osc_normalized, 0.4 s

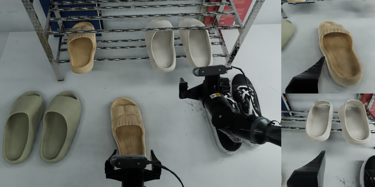R 445 -102 140, 89 7 -46, 9 -100 1, 99. L 232 111 78, 88 -3 -47, -5 -100 -3, 99. Camera 4 101 777, 53 -2 -85, -5 -100 0

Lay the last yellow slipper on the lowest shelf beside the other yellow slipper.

[0.000, 0.000, 0.000, 0.000, 0.000, 0.000, -0.99, 0.093, -0.003, -0.250, -0.005, -0.010, 0.067, -1.00]
